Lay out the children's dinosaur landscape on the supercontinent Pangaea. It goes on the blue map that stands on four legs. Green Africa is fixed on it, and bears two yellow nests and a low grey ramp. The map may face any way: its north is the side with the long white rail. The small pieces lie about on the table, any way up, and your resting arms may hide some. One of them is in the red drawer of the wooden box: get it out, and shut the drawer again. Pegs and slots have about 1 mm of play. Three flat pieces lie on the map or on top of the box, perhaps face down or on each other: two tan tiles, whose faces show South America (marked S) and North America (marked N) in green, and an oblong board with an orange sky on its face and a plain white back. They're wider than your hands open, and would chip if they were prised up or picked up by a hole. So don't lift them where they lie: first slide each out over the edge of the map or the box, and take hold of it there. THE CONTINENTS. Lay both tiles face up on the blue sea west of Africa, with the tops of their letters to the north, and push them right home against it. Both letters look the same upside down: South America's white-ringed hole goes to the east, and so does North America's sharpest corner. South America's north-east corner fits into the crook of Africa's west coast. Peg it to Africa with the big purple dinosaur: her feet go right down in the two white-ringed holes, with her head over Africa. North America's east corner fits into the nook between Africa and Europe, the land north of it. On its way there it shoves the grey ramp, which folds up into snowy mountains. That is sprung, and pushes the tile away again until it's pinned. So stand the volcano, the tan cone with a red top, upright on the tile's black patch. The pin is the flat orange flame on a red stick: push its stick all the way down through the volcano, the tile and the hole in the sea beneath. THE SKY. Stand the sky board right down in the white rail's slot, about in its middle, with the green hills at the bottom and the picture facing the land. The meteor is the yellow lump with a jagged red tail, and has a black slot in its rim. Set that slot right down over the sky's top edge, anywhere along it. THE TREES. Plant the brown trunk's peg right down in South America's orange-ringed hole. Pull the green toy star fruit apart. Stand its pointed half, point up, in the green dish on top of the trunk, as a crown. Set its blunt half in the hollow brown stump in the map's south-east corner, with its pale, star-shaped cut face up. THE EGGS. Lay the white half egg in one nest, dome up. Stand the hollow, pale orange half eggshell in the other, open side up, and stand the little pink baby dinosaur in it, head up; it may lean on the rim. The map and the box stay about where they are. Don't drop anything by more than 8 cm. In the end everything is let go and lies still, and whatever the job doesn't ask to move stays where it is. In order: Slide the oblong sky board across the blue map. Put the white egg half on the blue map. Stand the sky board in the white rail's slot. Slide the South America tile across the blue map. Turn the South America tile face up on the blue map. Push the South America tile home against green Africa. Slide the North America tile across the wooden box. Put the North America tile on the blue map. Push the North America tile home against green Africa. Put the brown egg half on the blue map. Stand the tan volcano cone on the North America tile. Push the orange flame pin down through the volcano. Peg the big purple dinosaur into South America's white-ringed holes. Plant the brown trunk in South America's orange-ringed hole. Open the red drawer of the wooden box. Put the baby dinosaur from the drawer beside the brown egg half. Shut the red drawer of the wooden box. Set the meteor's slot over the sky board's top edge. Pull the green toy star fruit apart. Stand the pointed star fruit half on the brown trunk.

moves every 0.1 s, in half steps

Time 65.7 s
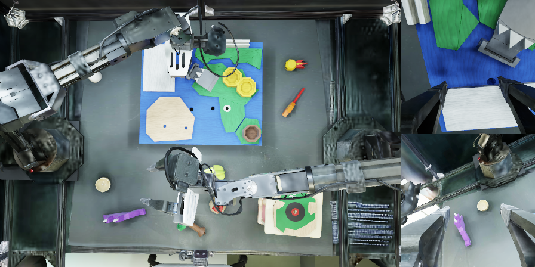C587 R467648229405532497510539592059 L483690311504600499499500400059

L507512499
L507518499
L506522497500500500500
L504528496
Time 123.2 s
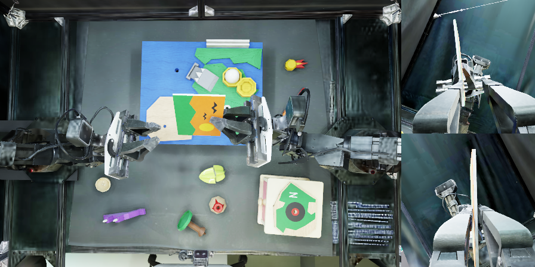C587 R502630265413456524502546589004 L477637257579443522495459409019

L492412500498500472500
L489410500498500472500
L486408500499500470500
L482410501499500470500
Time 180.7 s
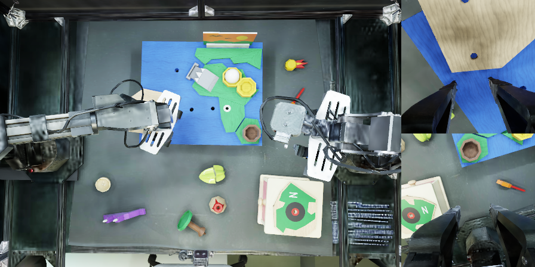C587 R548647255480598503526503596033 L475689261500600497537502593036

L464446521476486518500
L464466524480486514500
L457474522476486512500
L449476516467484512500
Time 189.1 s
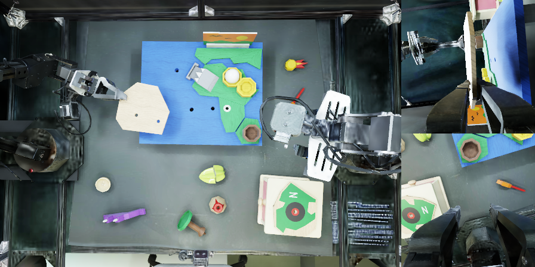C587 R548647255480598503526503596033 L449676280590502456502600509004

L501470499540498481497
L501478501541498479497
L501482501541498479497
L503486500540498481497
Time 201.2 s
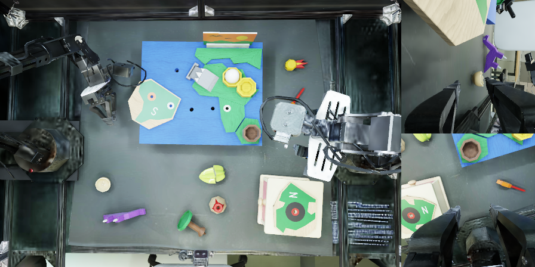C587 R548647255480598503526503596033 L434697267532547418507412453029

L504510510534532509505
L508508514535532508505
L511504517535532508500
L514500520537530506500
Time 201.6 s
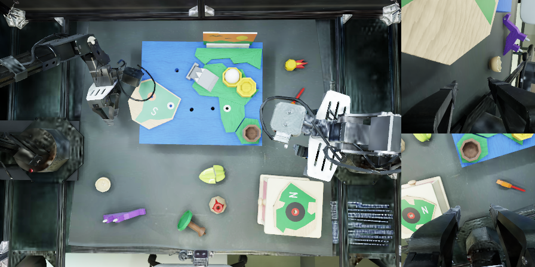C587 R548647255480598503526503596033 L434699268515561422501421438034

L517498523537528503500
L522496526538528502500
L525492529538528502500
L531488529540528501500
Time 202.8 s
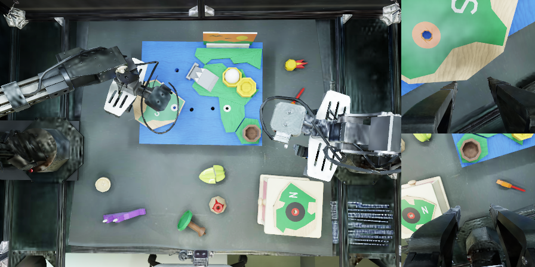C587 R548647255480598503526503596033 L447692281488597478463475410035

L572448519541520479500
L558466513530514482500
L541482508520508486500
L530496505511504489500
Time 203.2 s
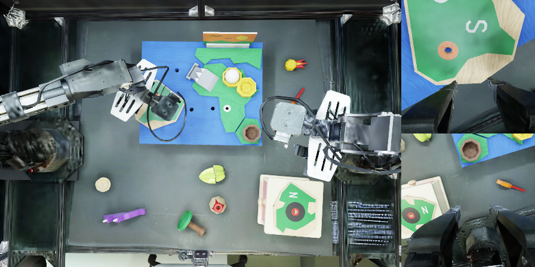C587 R548647255480598503526503596033 L455688284493600497452494412035

L527500505511502489500
L524502502509502492500
L517500497506500494500
L513500496
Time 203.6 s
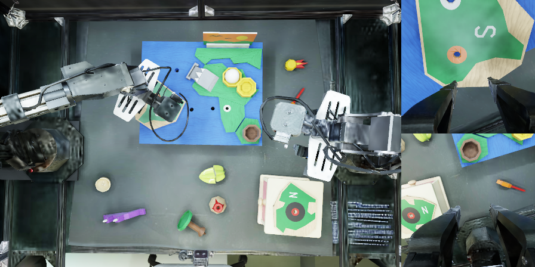C587 R548647255480598503526503596033 L457688285496600501451499413035

L510500496
L510500496
L509500497
L509500497
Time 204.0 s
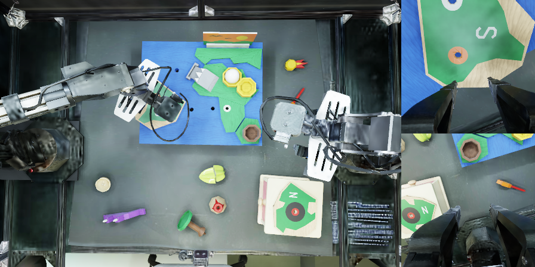C587 R548647255480598503526503596033 L458688285497600501451499413035

L507500496
L504500496
hold
hold
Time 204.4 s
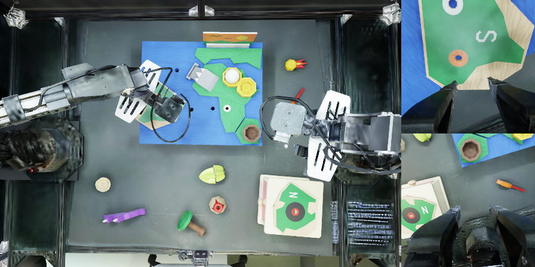C587 R548647255480598503526503596033 L458688284498600501451500413035

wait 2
L500504503500504500500
L501510507500508500500
L501512507499508499500
L500514506500508500500
L500516508500508500500
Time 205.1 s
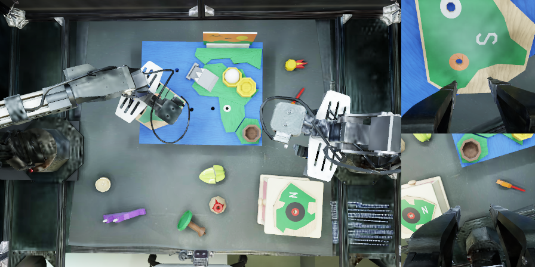C587 R548647255480598503526503596033 L459690284498600502447500415035

L498512507
L497512506
L496514507
L496516507
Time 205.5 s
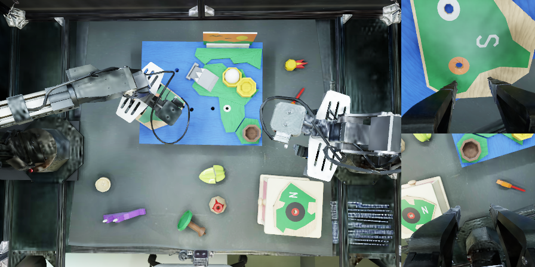C587 R548647255480598503526503596033 L459692284498600502446500416035

L496518507
L497516506
L500500500
hold
L500498500
hold
L496492504
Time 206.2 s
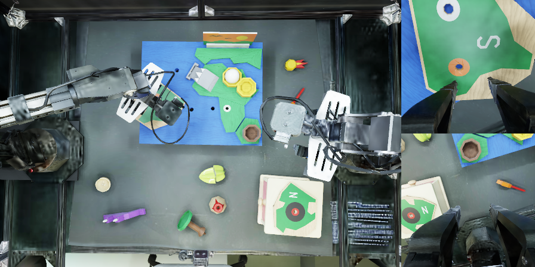C587 R548647255480598503526503596033 L459692284498600502446500416035

L490488507
L471488522
L456490535
L461492532
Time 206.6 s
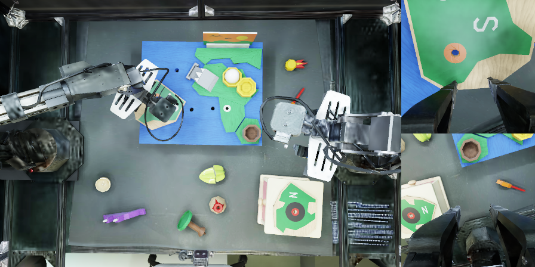C587 R548647255480598503526503596033 L454692287497600501445499416035

L461494529
L464494526
L463494528
L471494522
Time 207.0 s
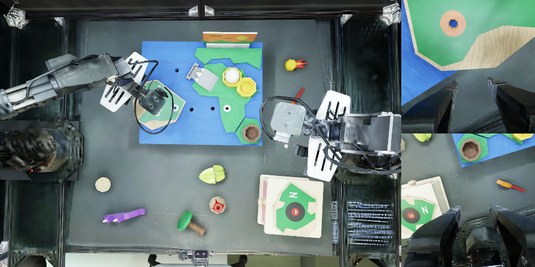C587 R548647255480598503526503596033 L449692291497600501445499416035

L484504513
L496512504
L500510503
L503508500
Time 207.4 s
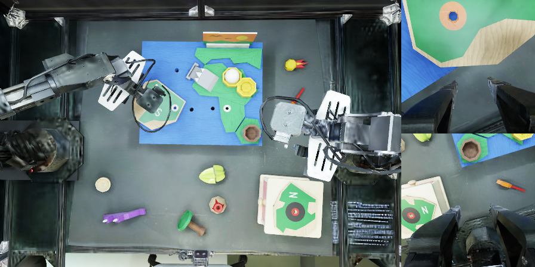C587 R548647255480598503526503596033 L448693292498600502446500416035

L506506497
L507504496
L509502494
L511500494
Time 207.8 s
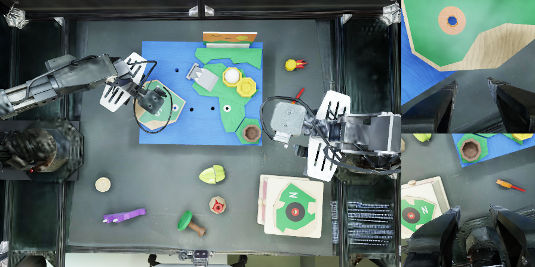C587 R548647255480598503526503596033 L448693291498600501446500416035

L513500496
L510498499
L510496502
L508496503
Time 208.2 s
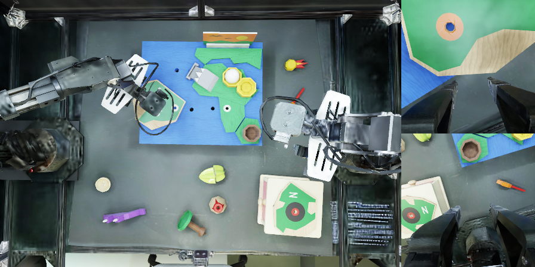C587 R548647255480598503526503596033 L449694290497600501446499416035

L507494504
L507494504
L507494504
L506498503
L504498501
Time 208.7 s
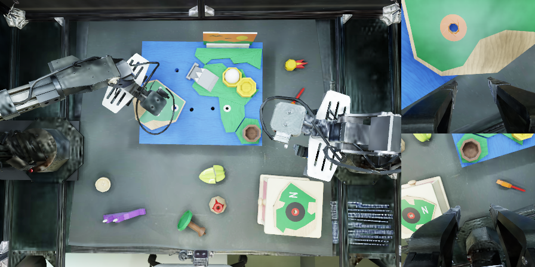C587 R548647255480598503526503596033 L450693290498600501446500416035

hold
hold
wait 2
L506500500
L510500499
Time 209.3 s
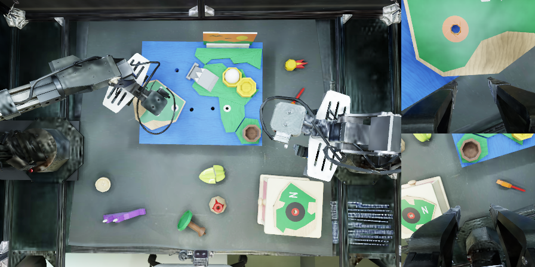C587 R548647255480598503526503596033 L450693290498600501446500416035

L513500493500496500500
L510500490500494500500
L510500487500492500500
L510500487500492500500
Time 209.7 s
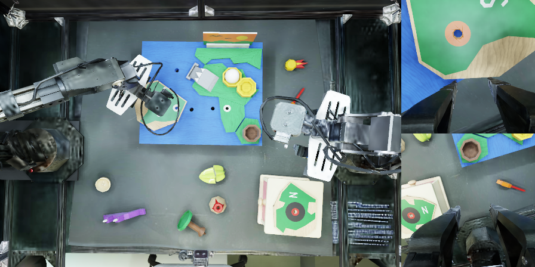C587 R548647255480598503526503596033 L452693289498600501449500414035

L511500486500492500500
L513500487500492500500
L511500486500492500500
L511498489500492500500
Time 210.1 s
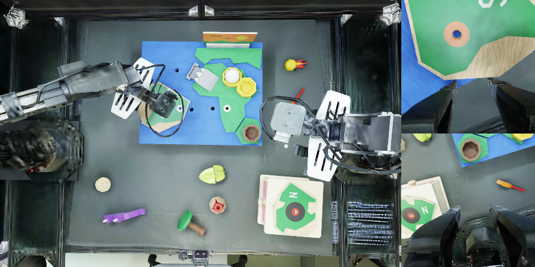C587 R548647255480598503526503596033 L454693287498600502454500411035

L511498489500492500500
L511500489499492499500
L511500486499492499500
L513498487500492500500
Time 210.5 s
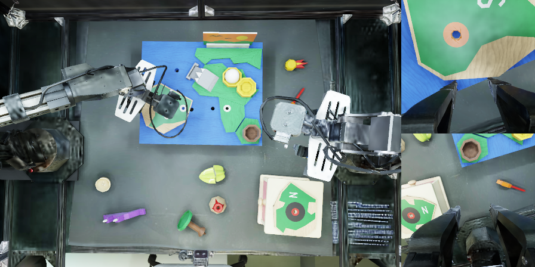C587 R548647255480598503526503596033 L455693285498600501458500409035

L511498489500494500500
L511500489500494500500
L511500489500492500500
L511500489500492500500
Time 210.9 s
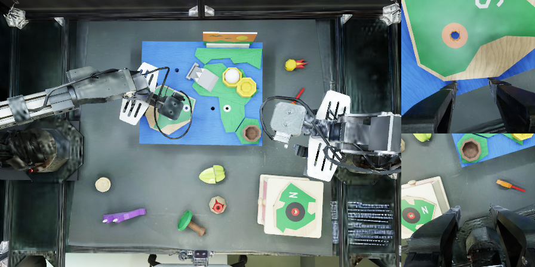C587 R548647255480598503526503596033 L457693283497600501463500407035

L511498489500492500500
L513498487499492499500
L511500489499494499500
L511500489500494500500
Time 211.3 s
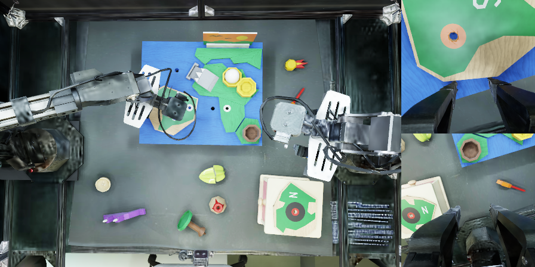C587 R548647255480598503526503596033 L459693282497600501467500406035

L513498490500492500500
L513498490500492500500
L513498490500492500500
L513498490500492500500
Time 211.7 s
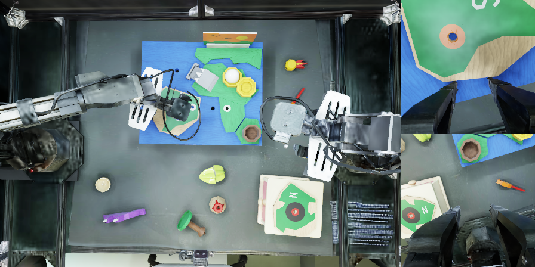C587 R548647255480598503526503596033 L461693280497600501472500404035

L511498492501494499500
L513498490501494499500
L514498489499492499500
L511498492499492499500
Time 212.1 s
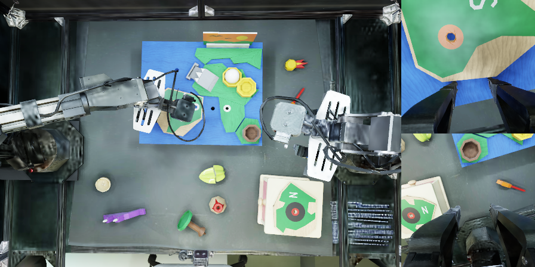C587 R548647255480598503526503596033 L463693278497600501477500403035

L511498492500492500500
L514498492501492499500
L516498490500494500500
L514498492500494500500
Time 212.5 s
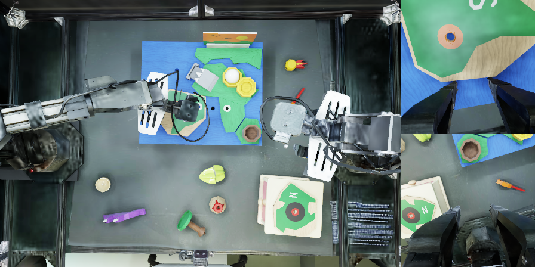C587 R548647255480598503526503596033 L465693277497600501482500402035

L514498492499492499500
L513498493500492497500
L514498492501492499500
L517498492501492499500
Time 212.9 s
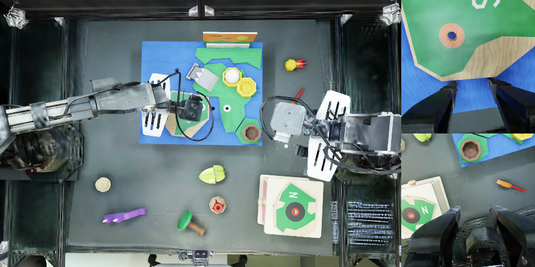C587 R548647255480598503526503596033 L468693276497600500487500401035

L514498492
L514496495500494500500
L514496495500492500500
L513496496500492500500
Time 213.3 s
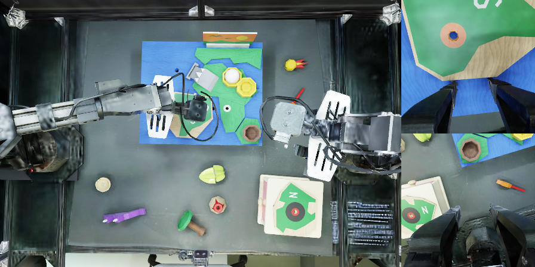C587 R548647255480598503526503596033 L470693275497600500491500400035

L514496492500492497500
L516496493500492497500
L516496493500494497500
L516498496500494500500
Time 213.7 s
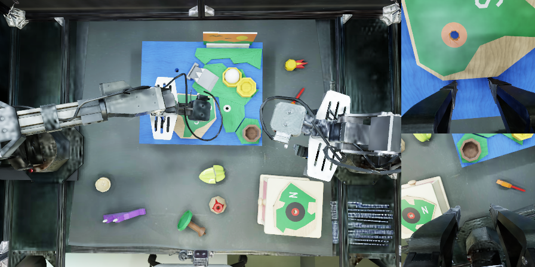C587 R548647255480598503526503596033 L472693274497600500496500400035

L517498495500492500500
L513498496500494500500
L513496502
L511498509
